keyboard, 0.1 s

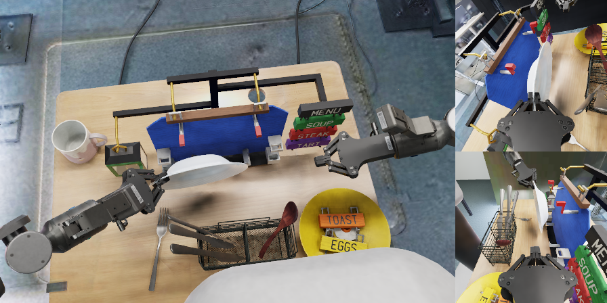R 177 695 247, -94 32 -14, -15 -1 99, 0. L -123 694 214, 69 42 59, 45 39 -81, 4. Camera 912, 0 93 36, 100 0 0

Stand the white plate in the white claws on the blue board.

L> d6 r3 i2 e1 x4
